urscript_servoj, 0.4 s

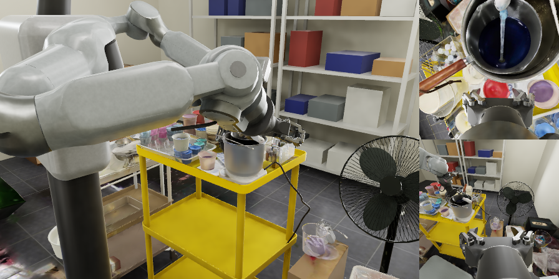R joints 42 -55 -64 124 54 -32 -52, 297 -447 274, 76 31 -57, 40 -92 3, 89. L joints 143 86 -82 -67 -43 34 44, 574 -28 54, 17 -5 -98, -95 24 -18, 89. Camera -266 -900 536, 60 73 -34, 77 -63 0
servoj([0.7386, -0.9542, -1.1254, 2.1711, 0.9483, -0.5579, -0.9124]) # right
rq_move(0) # right
servoj([2.4938, 1.5096, -1.4380, -1.1692, -0.7561, 0.5996, 0.7685]) # left
rq_move(1) # left

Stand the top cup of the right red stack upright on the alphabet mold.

servoj([2.3282, 1.3613, -1.4214, -1.3790, -0.7667, 0.4570, 0.7795]) # left
